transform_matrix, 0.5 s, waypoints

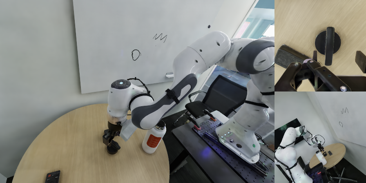R 630 -292 105, -1 2 -100, 88 48 0, 69. Camera 793 7 655, -52 -66 -55, -84 49 21
matrix: -0.476 0.879 -0.006 0.630 0.879 0.476 0.017 -0.292 0.017 0.002 -1.000 0.105; gripper: 0.069

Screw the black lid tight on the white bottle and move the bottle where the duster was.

matrix: -0.443 0.897 -0.003 0.623 0.897 0.443 0.005 -0.295 0.006 -0.001 -1.000 0.106; gripper: 0.070
